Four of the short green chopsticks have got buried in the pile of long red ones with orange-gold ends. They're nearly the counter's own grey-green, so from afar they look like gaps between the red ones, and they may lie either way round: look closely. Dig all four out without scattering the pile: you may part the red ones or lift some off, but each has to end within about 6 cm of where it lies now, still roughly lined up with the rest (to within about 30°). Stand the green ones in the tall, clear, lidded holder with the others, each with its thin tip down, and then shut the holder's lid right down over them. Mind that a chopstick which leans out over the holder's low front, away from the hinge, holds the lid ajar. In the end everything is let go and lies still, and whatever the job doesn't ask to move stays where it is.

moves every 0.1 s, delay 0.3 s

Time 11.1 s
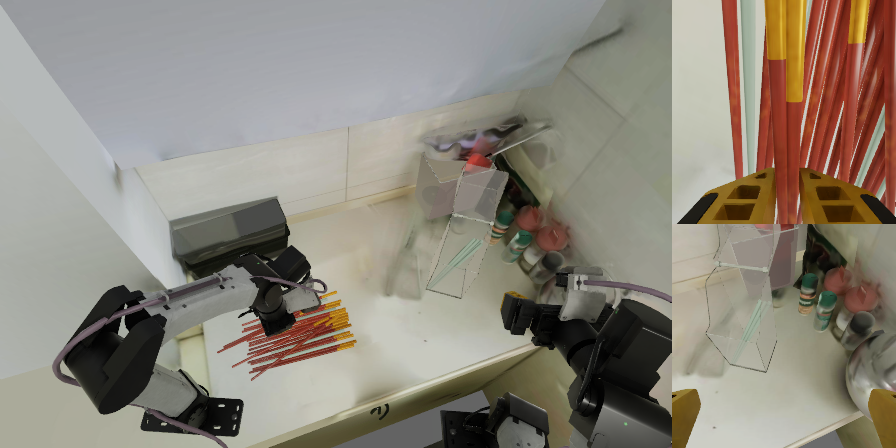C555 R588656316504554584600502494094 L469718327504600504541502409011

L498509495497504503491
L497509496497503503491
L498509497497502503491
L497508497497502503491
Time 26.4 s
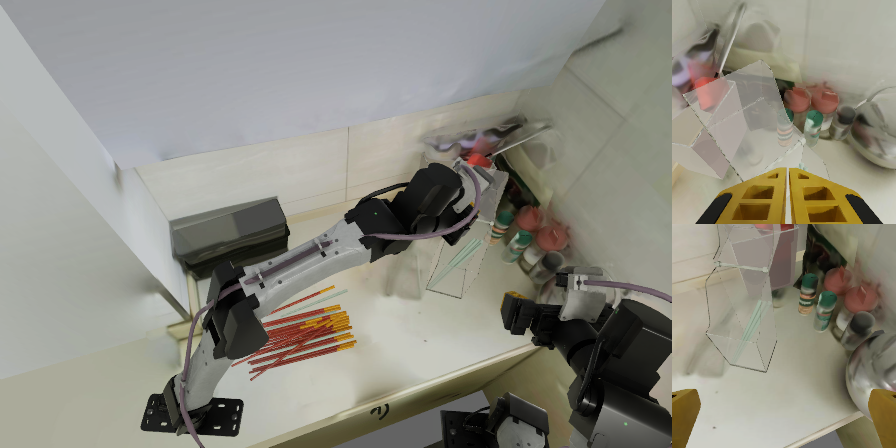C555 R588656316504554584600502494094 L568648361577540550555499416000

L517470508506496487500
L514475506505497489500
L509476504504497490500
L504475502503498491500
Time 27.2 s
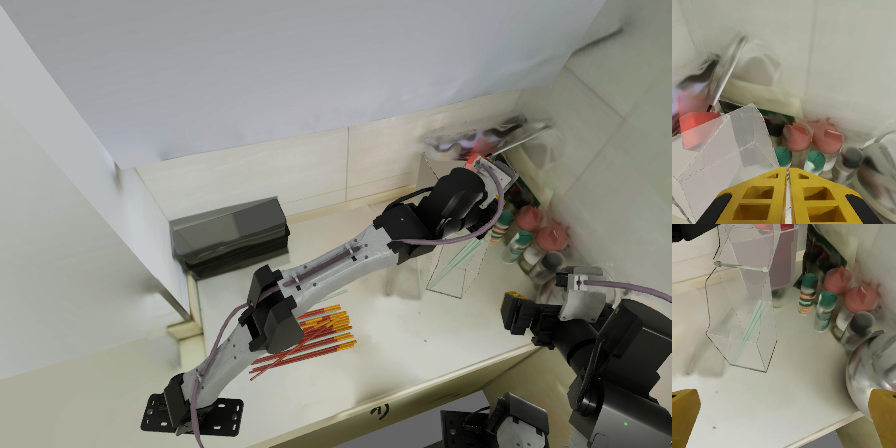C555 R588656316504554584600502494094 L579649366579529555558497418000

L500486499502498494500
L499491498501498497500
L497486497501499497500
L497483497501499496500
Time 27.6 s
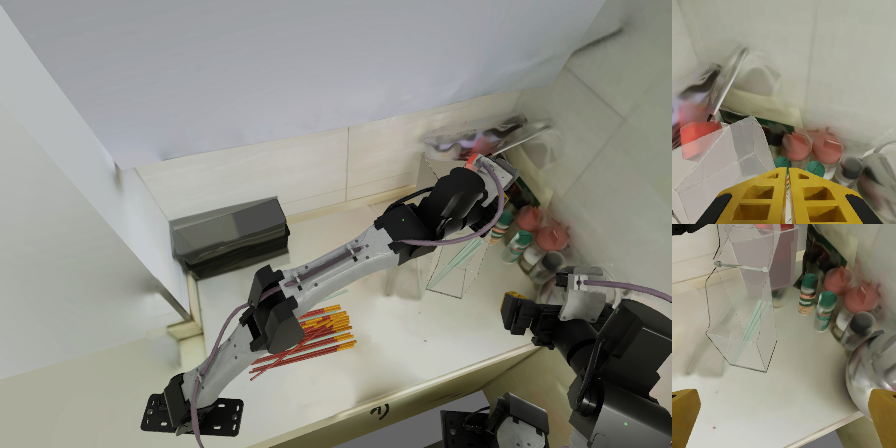C555 R588656316504554584600502494094 L580647366580525555558496419000

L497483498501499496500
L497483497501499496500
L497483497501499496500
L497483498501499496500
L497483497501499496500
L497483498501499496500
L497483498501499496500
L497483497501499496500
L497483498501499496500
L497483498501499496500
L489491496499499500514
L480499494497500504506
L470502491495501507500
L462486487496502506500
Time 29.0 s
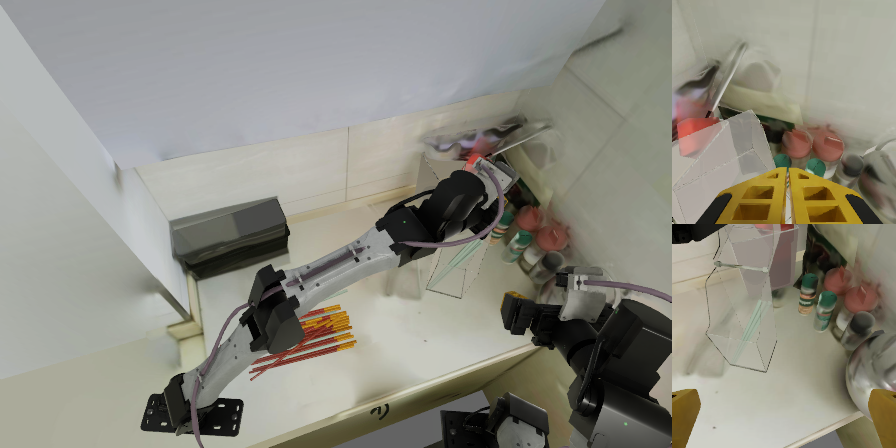C555 R588656316504554584600502494094 L581650366579526555558497419002

L461470488498502503505
L459468491499502503507
L459478492498503505507
L463486492498503506500
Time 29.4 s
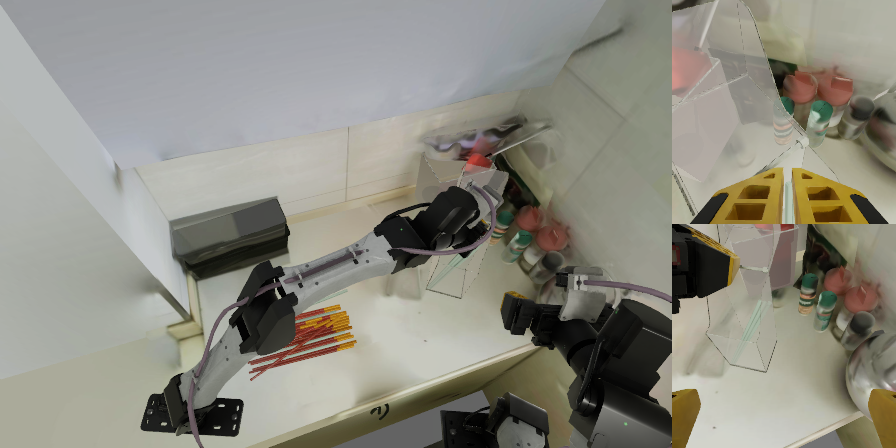C555 R588656316504554584600502494094 L574666363573545551557498418004

L464490492498504507505
L463491491498504508500
L465488492498504507500
L465486492499504506505
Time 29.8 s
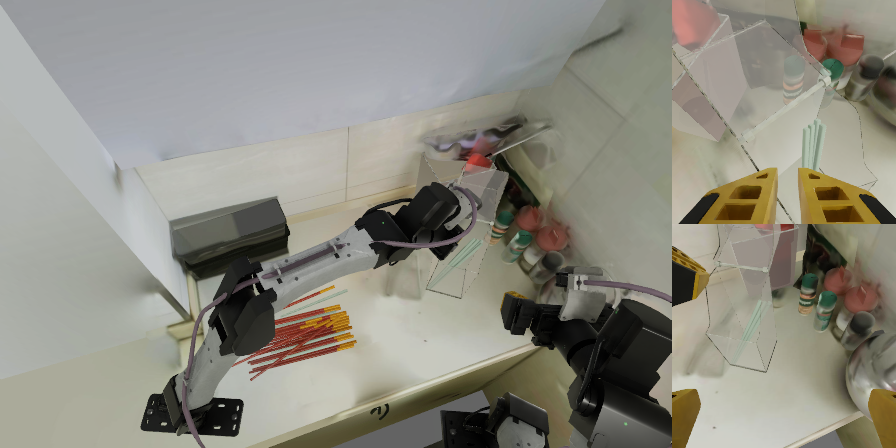C555 R588656316504554584600502494094 L563671362568558546556500417011

L464488492498504506505
L466489492498504506500
L466490493498504506500
L466493493498504507500
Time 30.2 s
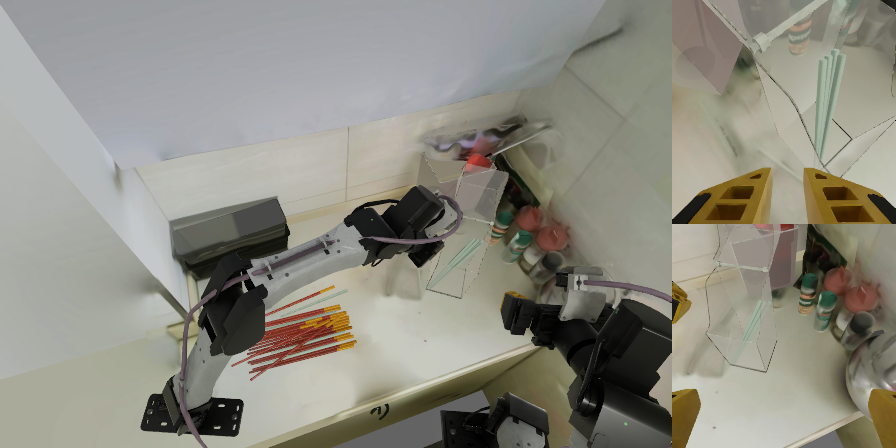C555 R588656316504554584600502494094 L552680359558572538554501416017

L467492493499504507500
L468493494499504507508
L467494494498504507508
L468493495499504507500
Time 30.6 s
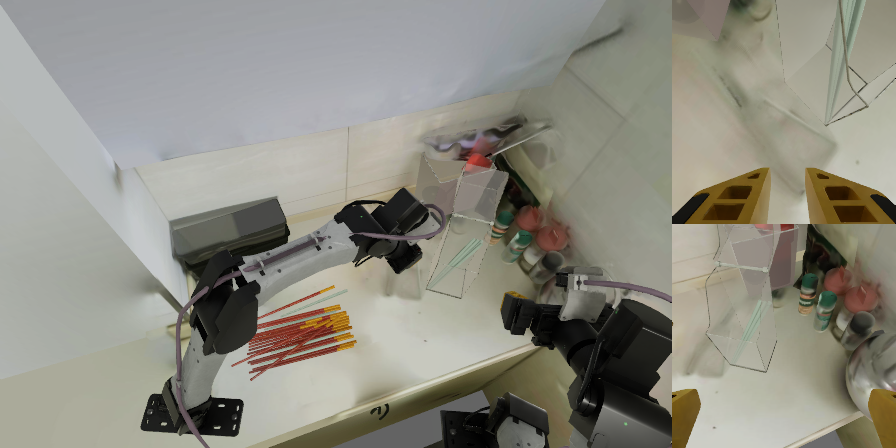C555 R588656316504554584600502494094 L541689357547583530551502414018

L468495495499504507505
L468496495498505507505
L469496495498504507500
L469498496498504507500
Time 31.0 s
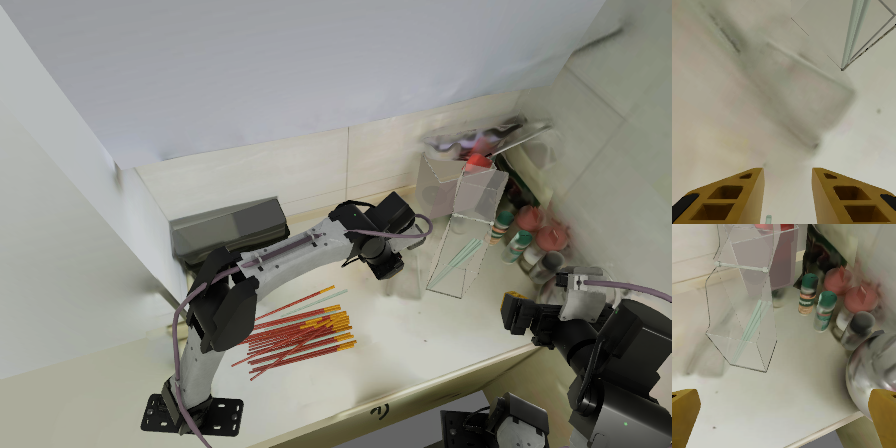C555 R588656316504554584600502494094 L530697354534591522548503412027

L469501496498504508500
L470502496498504508500
L475504499499503507506
L480505500499503506506
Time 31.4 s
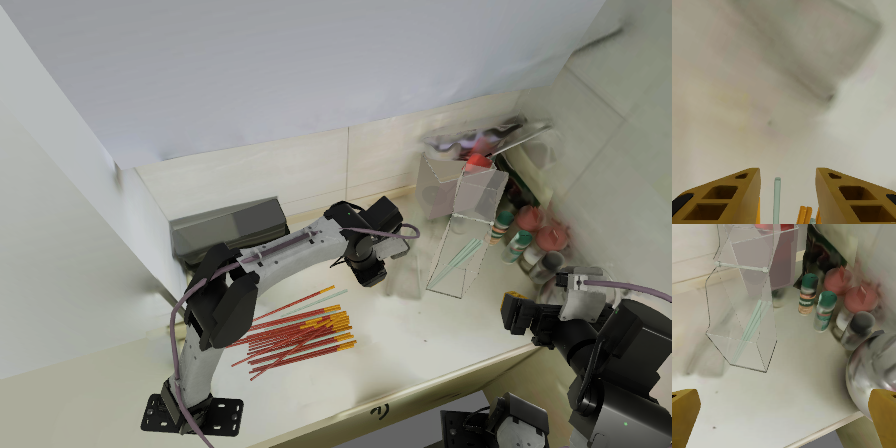C555 R588656316504554584600502494094 L520704352522597513544503410030

L484506500499502505500
L486507501499502505500
L487508501499501505500
L490506502500501504500
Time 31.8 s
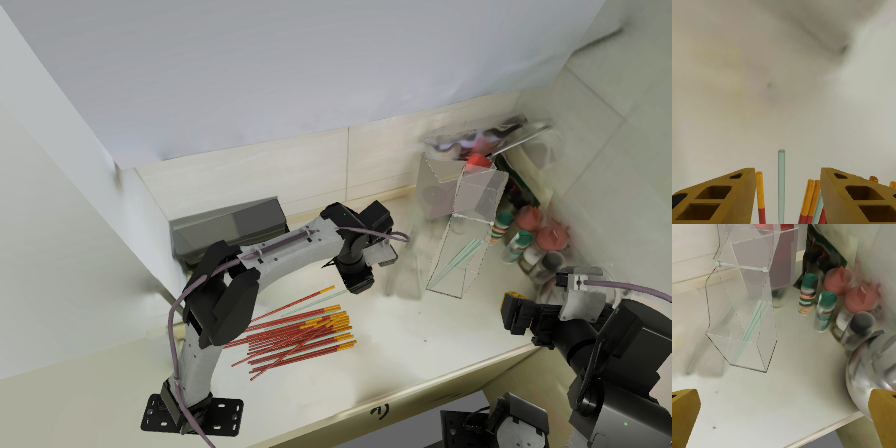C555 R588656316504554584600502494094 L513709350513599508541501409035

L492504503501501503500
L493504503501500503500
L494504503
L494504503500500502500
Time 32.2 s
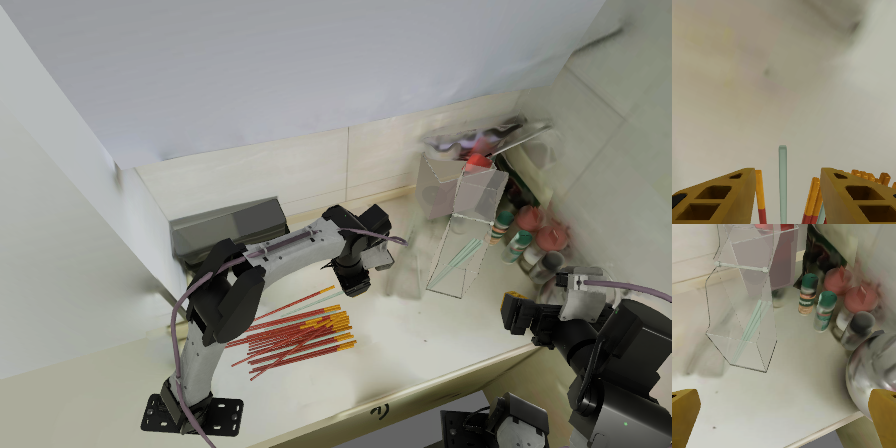C555 R588656316504554584600502494094 L511713350509599505540501408035

L494503502
L495500503
L495497503
L496495504
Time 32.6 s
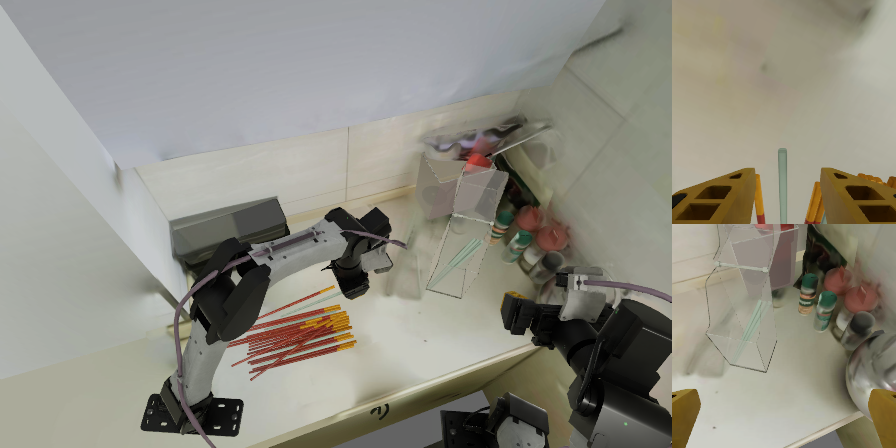C555 R588656316504554584600502494094 L510716349506600503540501408035

L496495504
L498494503
L498494503
L499494503
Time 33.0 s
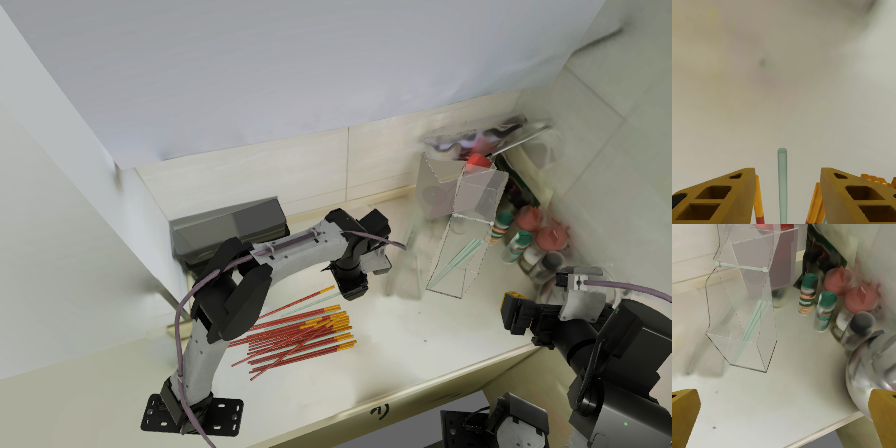C555 R588656316504554584600502494094 L509717349505600503540500408035

L498494503
L498494503
L499494503
L499494503
L499494503
L498494503
L495502502500500502483
L491510501498501504483
L490517500496501505492
L490519499496501505500
L493514499497501504500
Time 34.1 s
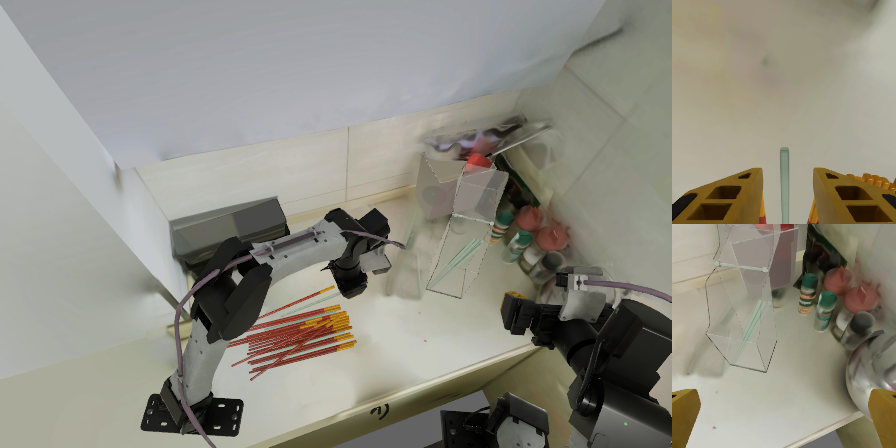C555 R588656316504554584600502494094 L509717349505600502540500408023

L495510499498501503500
L496508499498500503500
L496507500498500502500
L497507500
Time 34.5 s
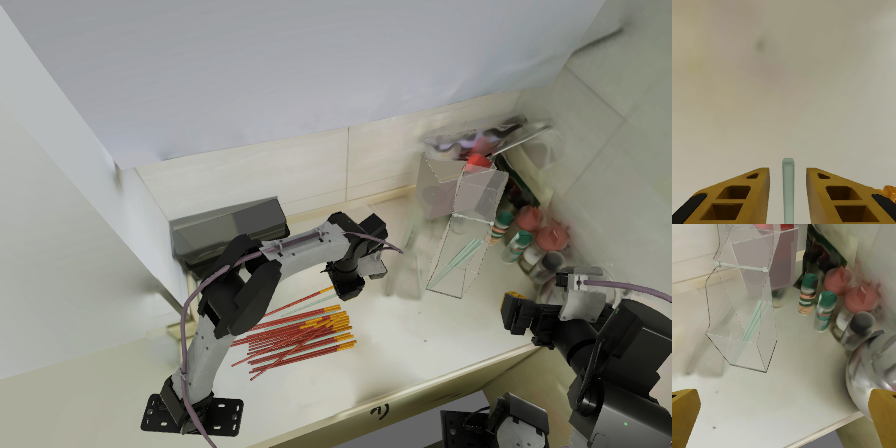C555 R588656316504554584600502494094 L507723349500600498539498408019

L496509500498500503500
L495512499497500503500
L495514499497500504500
L495514499497500503500
L495514499498500503500
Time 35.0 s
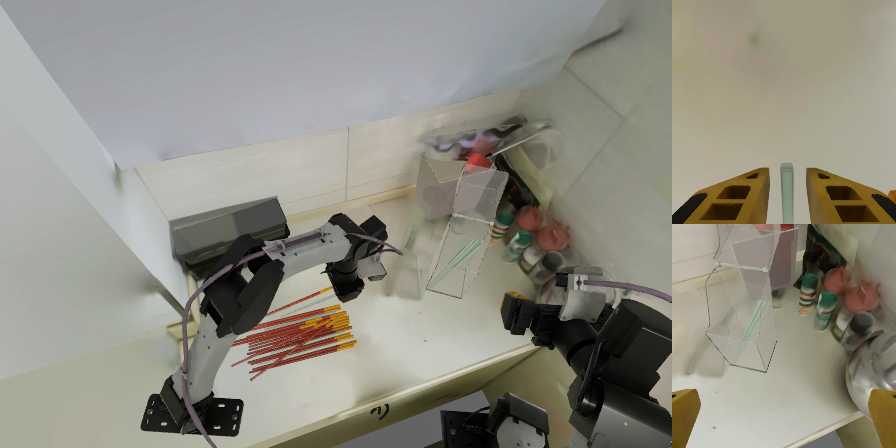C555 R588656316504554584600502494094 L506725348499600497539498408019

L495514499498500503481
L494514498497500504481
L496514495496500503500
L497513496497500502500
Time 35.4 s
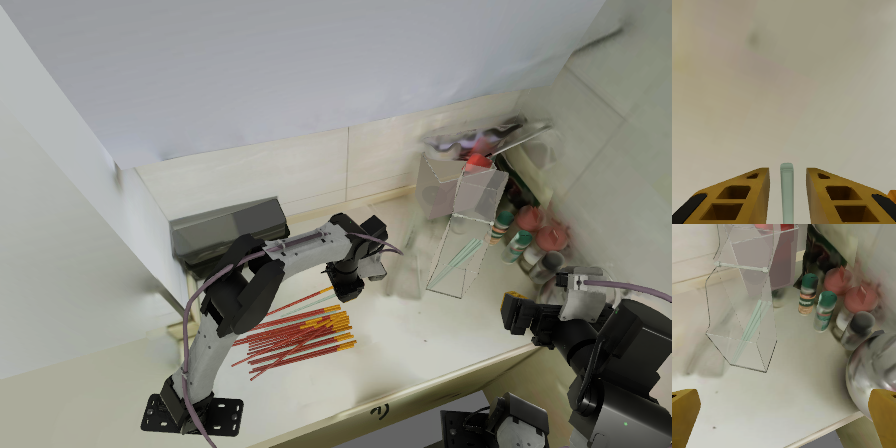C555 R588656316504554584600502494094 L506725349498600497539498408012

L497513496497500502500
L497514495496500503496
L496513495496500503496
L497513496497500502496
L497514496497500502496
L497514495497500503496
L496513495496500503496
L496514495496500503496
L497514496497500502496
L497514496497500502496
L496514495496500503496
L496514495496500503496
L497513496497500503496
L497514496497500502496
L500499499500500500496
L502486500502500497496
L504474503505500494496
L506462504507500492496
L505463504507500492496
L506467504506500493496
L504477503504500495496
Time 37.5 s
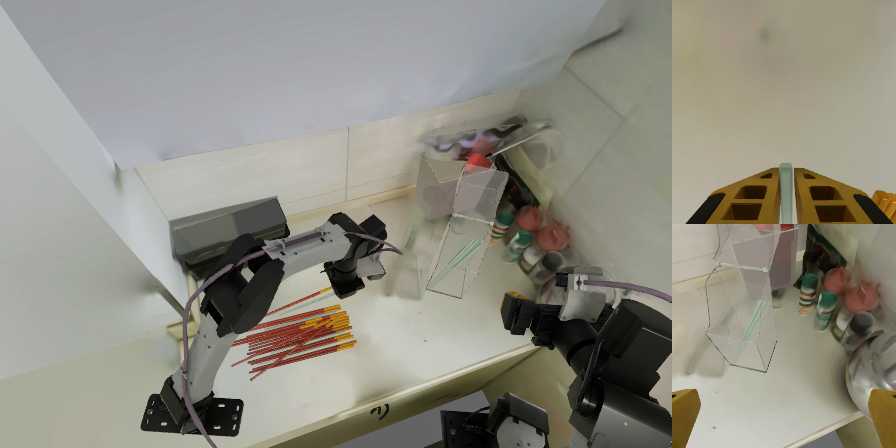C555 R588656316504554584600502494094 L505725349497600498539499408006

L503483502503500496496
L503483502503500496496
L503483502503500496496
L503483502503500496496
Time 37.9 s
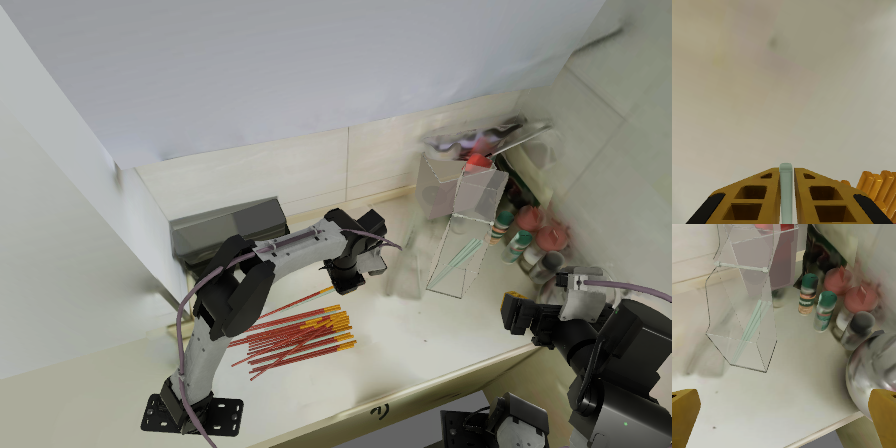C555 R588656316504554584600502494094 L506719350501600501539500408006

L503483502503500496496
L503483502503500496496
L503483502503500496496
L503485501502500497496
L502489501
L501495500
L502497501
L502497501
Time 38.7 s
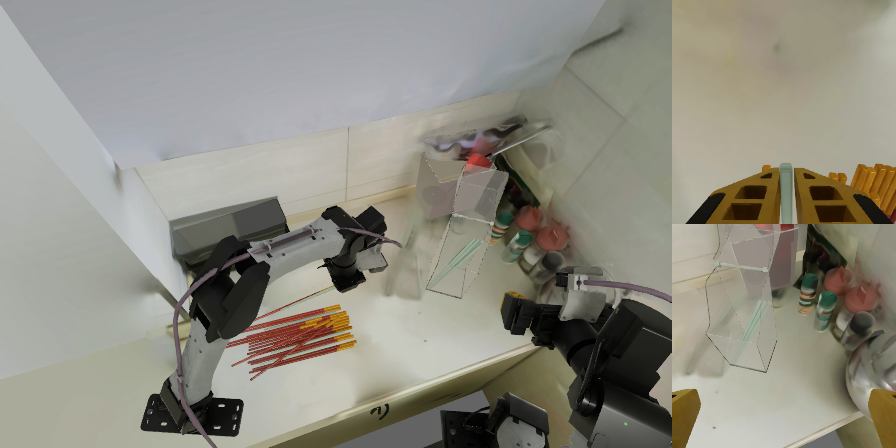C555 R588656316504554584600502494094 L507716350503600503539501408006

L502497501
L502497501
L502497501
L502497501
L502497501
L502497501
L502497501
L502497501
L509487502503499495496
L517477503505499491496
L528459503509497485496
L540446504512496480496
L546438504513494477496
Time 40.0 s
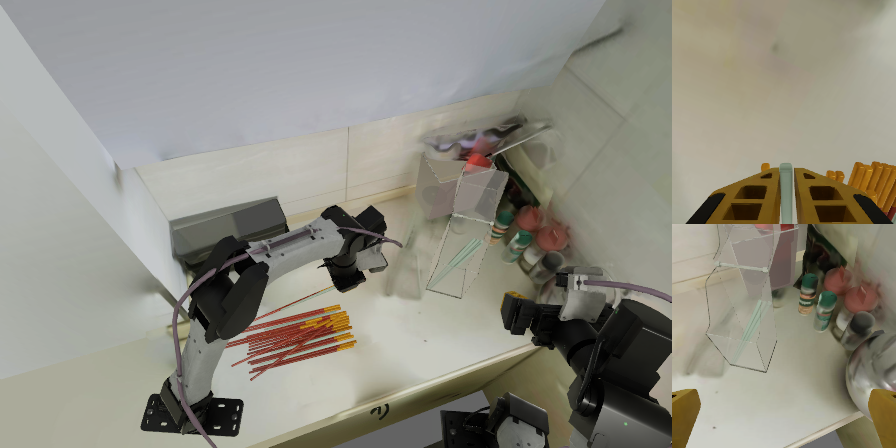C555 R588656316504554584600502494094 L507715350505600503539501408006

L550436502512494476496
L548437501511494476496
L547438502511493476496
L546438501511493476496
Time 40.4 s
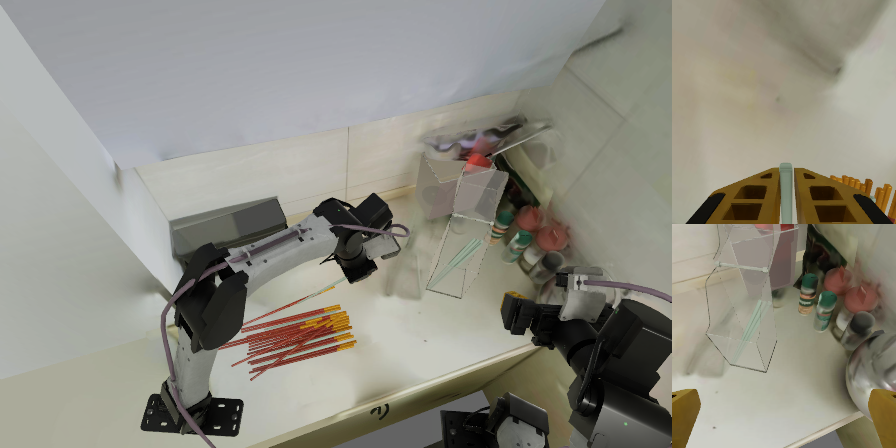C555 R588656316504554584600502494094 L517699352524596515542504409006

L545436501511493476496
L544436501511493476496
L543435502511493476496
L541435503511492477496
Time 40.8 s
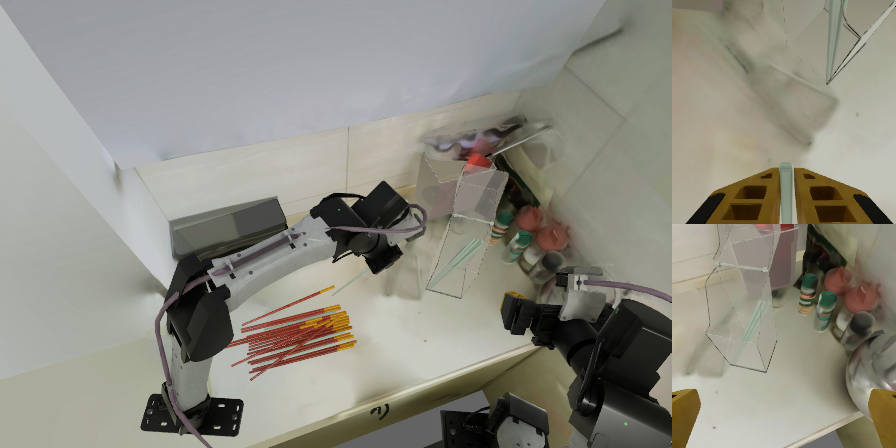C555 R588656316504554584600502494094 L532680353547584528546504411006

L540435504512492477496
L544442508512492477496
L547453512510492478496
L547475518507492483496
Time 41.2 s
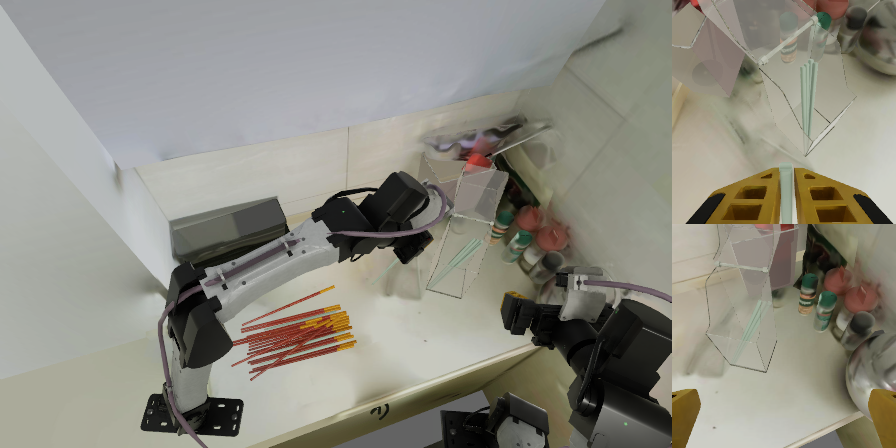C555 R588656316504554584600502494094 L547659352566564539550502413006

L545495521504492487496
L542503522504493489496
L529506516502495493496
L526507513502496494496
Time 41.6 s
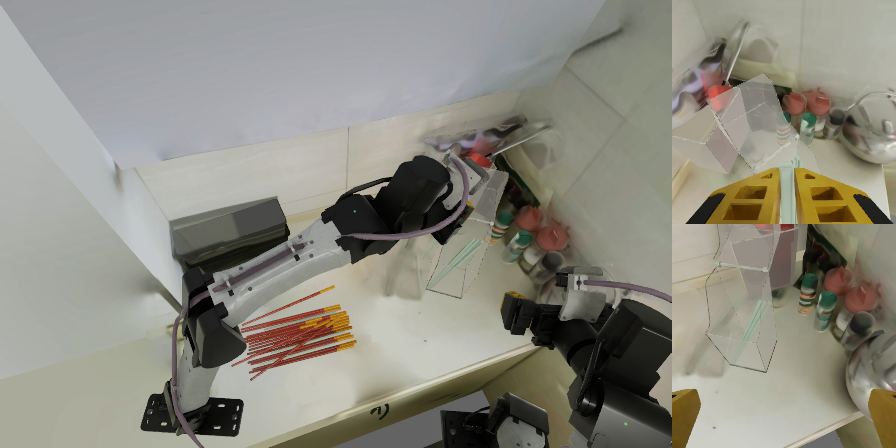C555 R588656316504554584600502494094 L561638355578538550554499416006

L527505513502496493496
L529507513502496493496
L528514511501497495496
L524516509500497496496
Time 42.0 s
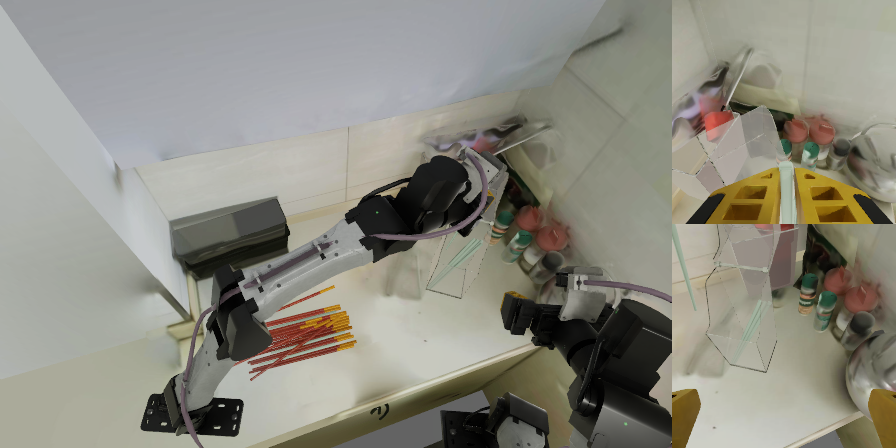C555 R588656316504554584600502494094 L569636360579529554557497418006

L519517507500497497496
L515517505499498498496
L514518503
L514520503
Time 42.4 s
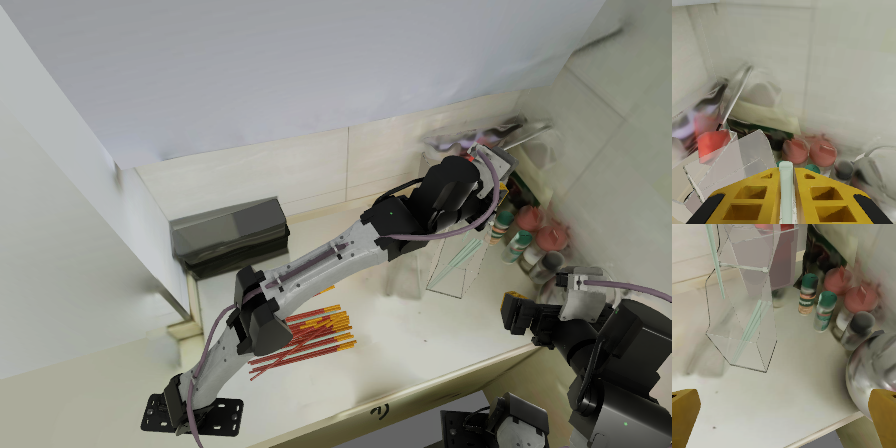C555 R588656316504554584600502494094 L575636363580523556558496418006

L514522503
L514523503
L513522503
L512523502
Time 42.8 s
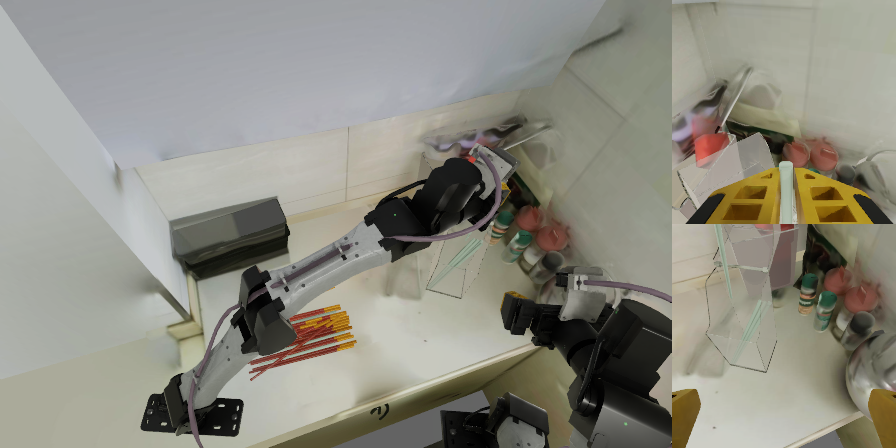C555 R588656316504554584600502494094 L577637364580521556558496419006

L512523502
L510519501
L510517501
L510517501
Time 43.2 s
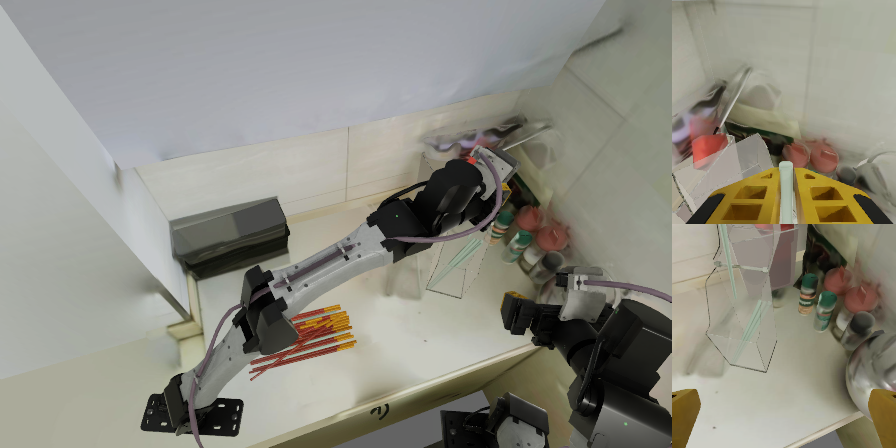C555 R588656316504554584600502494094 L578638364580521556558496419006

L510517501
L510517501
L510517501
L510517501
L508515501
L505508500
hold
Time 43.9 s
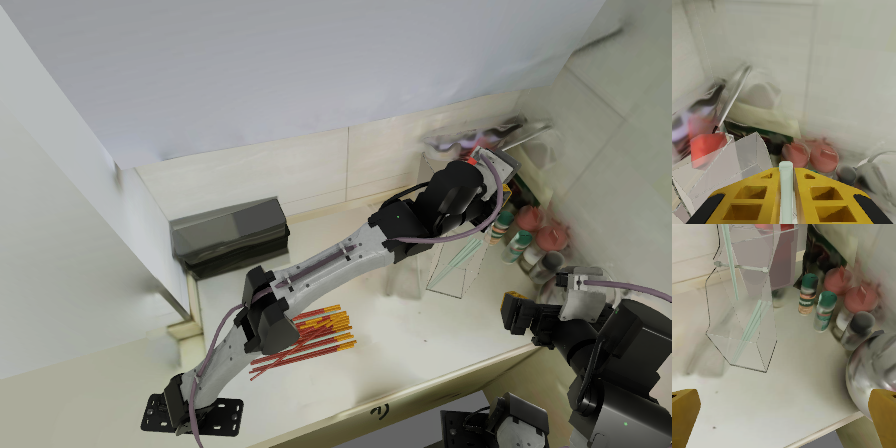C555 R588656316504554584600502494094 L578640365580521556558496419006

L500496500
L500496500
L500496500
L500497500
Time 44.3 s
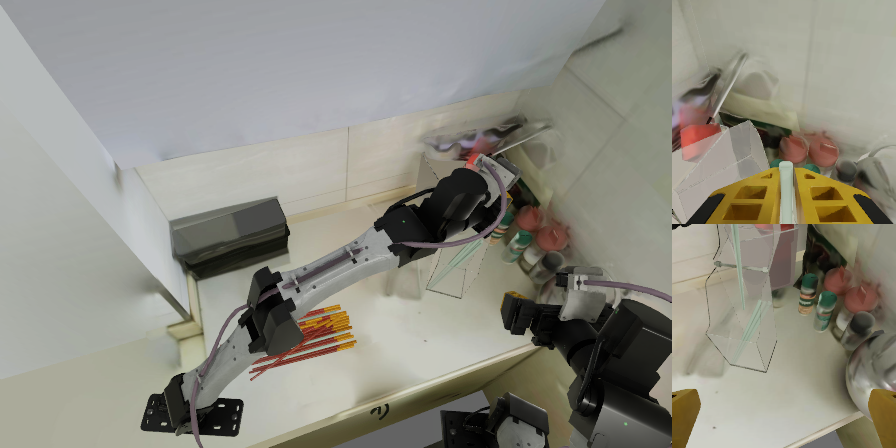C555 R588656316504554584600502494094 L580644365579523556559495419006

L500497500
L500497500
L500497500
L500497500
L500497500
L498508498
L497520496
L493539492499499503496
L489538489
L487521489
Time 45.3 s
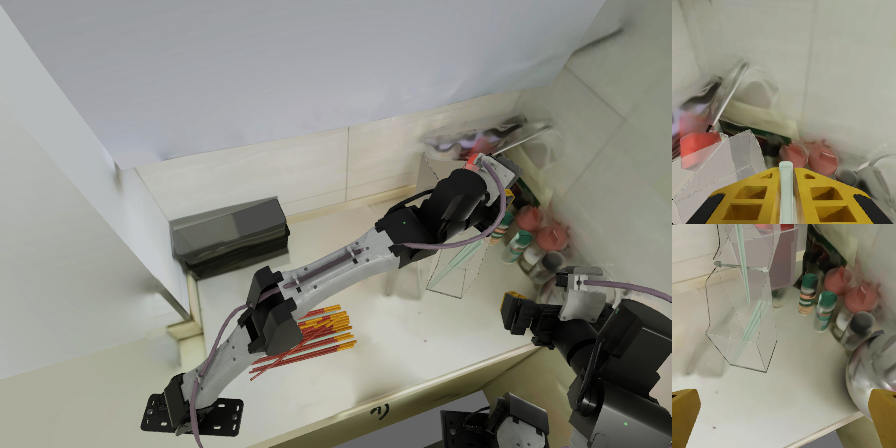C555 R588656316504554584600502494094 L581645365580520557559494419006

L485515490
L485514492
L486512492
L488513492
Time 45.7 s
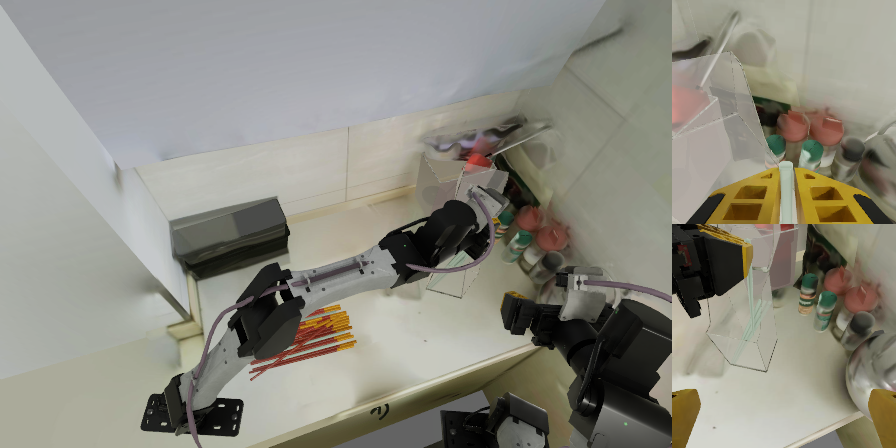C555 R588656316504554584600502494094 L581662363579523557559495419006

L489510493
L489505493
L489502494
L490496495
